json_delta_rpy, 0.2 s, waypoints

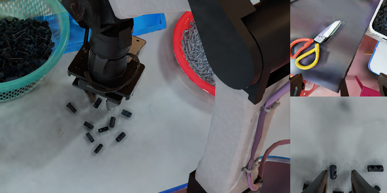R 268 -286 20, -3 1 -100, -94 -33 2, 27. L 270 271 312, 47 0 -88, 1 -100 1, 90. Camera -16 97 765, 27 -49 -83, -74 -66 15

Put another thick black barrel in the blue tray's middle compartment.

{"right": {"position": {"x": 4.0, "y": -1.0, "z": -6.2}, "rotation": {"roll": -0.1, "pitch": -1.4, "yaw": -2.1}, "grip": 0.32}}
